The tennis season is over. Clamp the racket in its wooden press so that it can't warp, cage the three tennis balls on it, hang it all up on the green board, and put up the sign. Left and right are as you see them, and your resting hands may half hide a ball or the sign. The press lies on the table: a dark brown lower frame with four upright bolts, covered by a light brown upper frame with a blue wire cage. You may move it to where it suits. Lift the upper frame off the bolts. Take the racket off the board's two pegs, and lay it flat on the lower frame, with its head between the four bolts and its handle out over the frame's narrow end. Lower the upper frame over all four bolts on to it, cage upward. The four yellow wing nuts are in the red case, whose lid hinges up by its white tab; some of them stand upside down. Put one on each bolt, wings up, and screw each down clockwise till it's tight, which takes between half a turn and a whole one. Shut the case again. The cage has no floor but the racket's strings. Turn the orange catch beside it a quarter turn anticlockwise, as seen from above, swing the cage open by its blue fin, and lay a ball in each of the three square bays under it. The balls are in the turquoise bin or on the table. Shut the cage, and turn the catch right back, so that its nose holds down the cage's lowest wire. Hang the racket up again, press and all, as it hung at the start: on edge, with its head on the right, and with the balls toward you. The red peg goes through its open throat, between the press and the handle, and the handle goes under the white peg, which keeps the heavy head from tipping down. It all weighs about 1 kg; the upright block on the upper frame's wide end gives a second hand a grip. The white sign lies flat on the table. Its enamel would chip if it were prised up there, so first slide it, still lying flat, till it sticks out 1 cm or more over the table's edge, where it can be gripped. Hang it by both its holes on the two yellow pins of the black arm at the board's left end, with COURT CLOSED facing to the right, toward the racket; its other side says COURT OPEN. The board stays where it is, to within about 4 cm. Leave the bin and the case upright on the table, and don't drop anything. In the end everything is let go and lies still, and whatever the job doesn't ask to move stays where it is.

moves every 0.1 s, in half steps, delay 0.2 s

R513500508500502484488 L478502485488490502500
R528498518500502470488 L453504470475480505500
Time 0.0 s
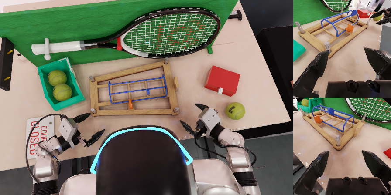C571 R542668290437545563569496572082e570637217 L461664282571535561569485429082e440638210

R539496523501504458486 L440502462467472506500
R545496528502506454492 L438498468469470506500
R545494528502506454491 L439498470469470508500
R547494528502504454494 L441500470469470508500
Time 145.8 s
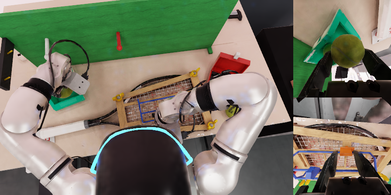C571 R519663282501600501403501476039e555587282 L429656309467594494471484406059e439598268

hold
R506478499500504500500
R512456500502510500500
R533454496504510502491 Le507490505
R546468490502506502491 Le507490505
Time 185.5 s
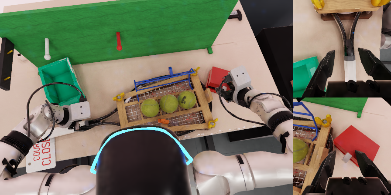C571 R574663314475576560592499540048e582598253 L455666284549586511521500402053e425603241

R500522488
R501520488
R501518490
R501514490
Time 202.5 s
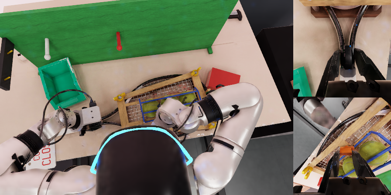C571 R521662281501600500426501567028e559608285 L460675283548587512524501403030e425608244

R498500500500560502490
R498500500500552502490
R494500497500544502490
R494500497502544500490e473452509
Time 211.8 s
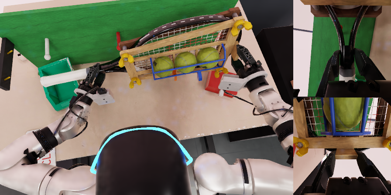C571 R571625329473512595486401509046e582596246 L468638324536502593516598492030e426617249

R503476506516500504490 L501472510518502504490
R503474504512500503490 L503470504514502504490
R503472504512502501490 L503470504514502504490
R501474504512502501490 L501470504514500504490
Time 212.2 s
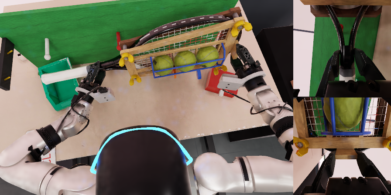C571 R571625330472508596487401505046e582596248 L468638325536499593515599496030e427619250

R501474504512502503490 L503470504514502504490
R503476504510502503490 L503474504512502501490
R504482502506502503490 L504480502508502501490
R504488502 L504488500
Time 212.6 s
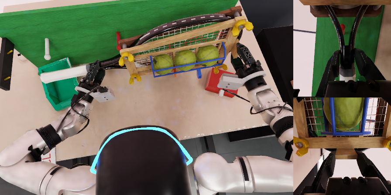C571 R571623331472505596487401501046e582596248 L468636326536496593514599499030e427618250

R502494502 L502492500
hold
hold
hold
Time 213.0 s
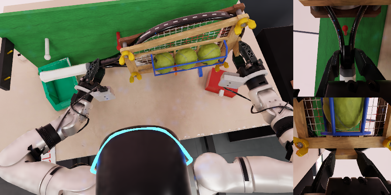C571 R572622331473503596487401500046e582596248 L468634326537494593513599501030e427618250

hold
hold
R498502504502500500490 L499502508
R497504508 L498504516502502500490
R497506512504502500490 L495506524
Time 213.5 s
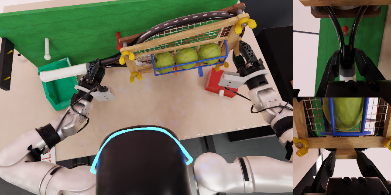C571 R572622331473503596488401500046e582596249 L468634326537494593513599501030e427618251

R499508510 L497508524502502500490
R499508522 L496508532
R498508534 L497506540
R497506542 L494506548
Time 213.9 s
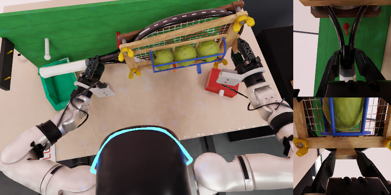C571 R571622335474501597488401498046e582597253 L467634331537492592513599503030e429620254

R496504544 L494504548
R496502544 L494504548
R492500545 L494502548
R496500546 L492504547
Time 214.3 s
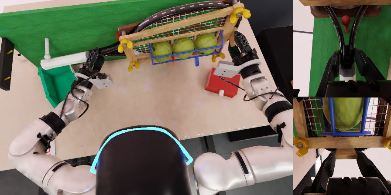C571 R570623343475501597488401498046e580598260 L466635340537492593513599503030e432622259

R496500546 L492502547
R498500528 L496502532
R502498512 L498500516
R500516500500500502490 L500502504500502504490
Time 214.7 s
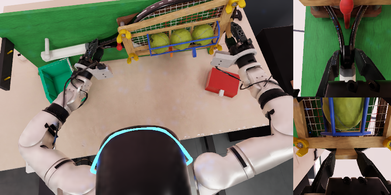C571 R569623350475501597488401498046e578600266 L465635346537492592513599503030e435623262

R498534500499500506490 L496506503499500508490
R496544500499500508490 L494506501499500510490
R498544500501500508490 L494506501499500510490
R498540500501500508490 L496504501499502510490
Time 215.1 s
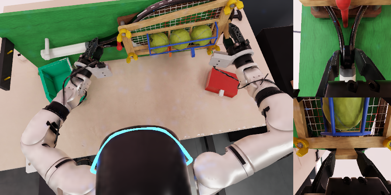C571 R568629350475501597493400499046e577602268 L464637346538495592509600502030e435623263

R500536500499500506490 L498504502499502508490
R500528500499498506490 L500500502499502506490
R502514498
R502512498 L502498502500500504490
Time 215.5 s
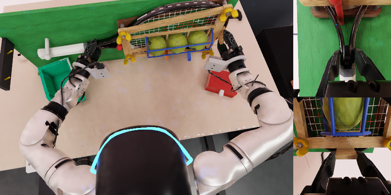C571 R568635350475501597497400500046e576605271 L463638346538497592504600501030e435622263

R500512498502500502490
R498516498 L500500502500500504490
R498516498500500502490 L500502502
R498514500 L500502502498502504490
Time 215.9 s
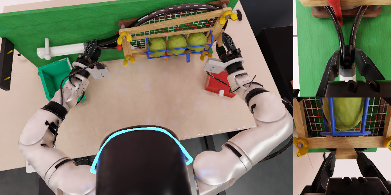C571 R567638350475500597500400500046e575607272 L463638347538498592501600502030e435622263

R500514500 L500504500
R500510498
R500506498 L502504500
R500506496 L502504498
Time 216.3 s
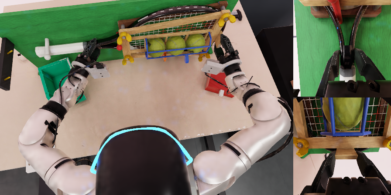C571 R567639350475499597501400500046e575609273 L462638347538499592500600501030e435621263

R500506496 L502504498
R500506496
R500506498
R500506498
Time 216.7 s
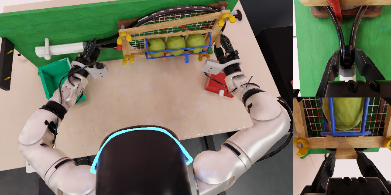C571 R567639350475499597501400500046e574609273 L462638347539499592500600501030e435621263

R500506498
R500506498
R502504498
R502504498
R502504498
